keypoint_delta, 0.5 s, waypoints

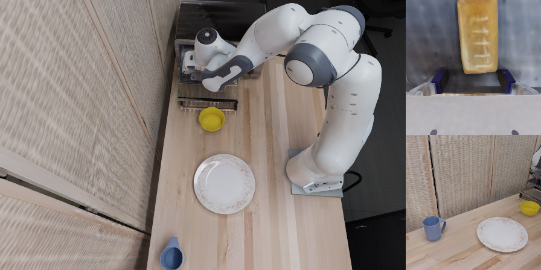R 10 950 732, -1 98 19, 100 2 -3, 78. Camera 1084, 0 91 42, 100 0 0

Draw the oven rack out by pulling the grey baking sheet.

R506501470500502503509499503
